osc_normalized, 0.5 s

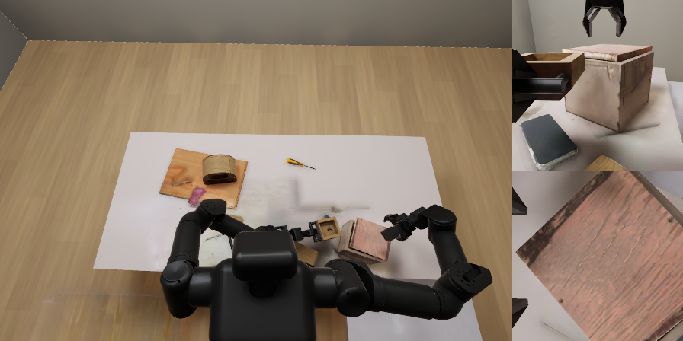R 243 -594 170, 0 0 -100, 88 47 1, 79. L 232 -238 139, 21 -92 -34, -8 33 -94, 14. Camera 6 3 1375, 40 2 -92, 1 -100 -2

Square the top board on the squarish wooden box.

[-0.016, 0.020, -0.183, -0.014, 0.016, -0.006, -0.50, 0.000, 0.000, 0.000, 0.000, 0.000, 0.000, 1.00]
